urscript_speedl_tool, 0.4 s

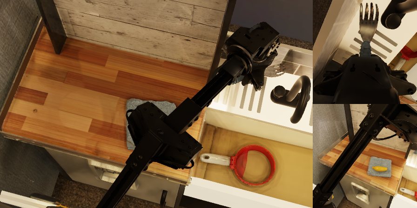R 179 806 372, 0 100 0, 30 0 -95, 20. Camera 999, 0 93 36, 100 0 0

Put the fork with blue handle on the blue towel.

speedl(in_tool([0.000, 0.001, 0.002, 0.00, 0.00, 0.00]), a=5)
rq_move(255)
